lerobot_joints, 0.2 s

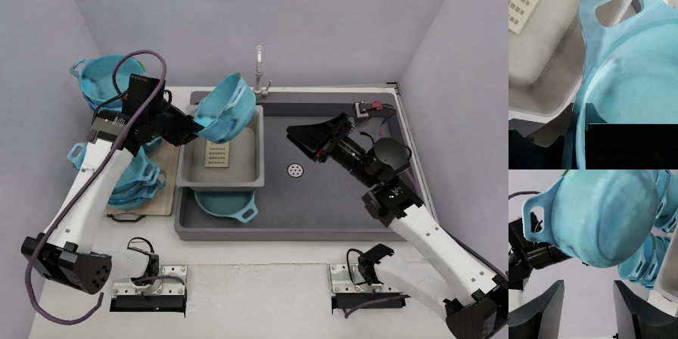R joints 29 48 41 15 -17 76, 234 -72 394, 67 73 12, 33 -15 -93, 40. L joints -18 73 85 -57 7 -67, 300 154 323, 63 -32 -71, 52 -52 68, 9. Camera -190 30 975, 50 -2 -87, -1 -100 2
{"right_j1.pos": 29.0, "right_j2.pos": 48.0, "right_j3.pos": 40.9, "right_j4.pos": 15.0, "right_j5.pos": -17.0, "right_j6.pos": 76.0, "right_grip.pos": 44, "left_j1.pos": -17.7, "left_j2.pos": 73.0, "left_j3.pos": 85.1, "left_j4.pos": -56.5, "left_j5.pos": 7.2, "left_j6.pos": -66.8, "left_grip.pos": 10}

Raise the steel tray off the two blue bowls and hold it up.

{"right_j1.pos": 28.1, "right_j2.pos": 49.1, "right_j3.pos": 45.0, "right_j4.pos": 1.7, "right_j5.pos": -14.0, "right_j6.pos": 70.2, "right_grip.pos": 45, "left_j1.pos": -12.8, "left_j2.pos": 66.5, "left_j3.pos": 81.7, "left_j4.pos": -59.8, "left_j5.pos": 4.7, "left_j6.pos": -59.4, "left_grip.pos": 0}
